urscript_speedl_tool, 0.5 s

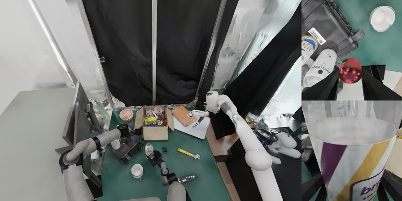R -35 1105 483, -70 11 70, 70 -1 71, 59. L -193 933 497, -3 100 0, 23 1 -97, 31. Camera 1280, -2 72 69, 100 2 0

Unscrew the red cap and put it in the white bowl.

speedl(in_tool([-0.061, 0.046, -0.067, 0.01, 0.02, 0.00]), a=5) # right
rq_move(125) # right
speedl(in_tool([0.016, 0.051, 0.096, 0.02, -0.05, 0.09]), a=5) # left
rq_move(198) # left
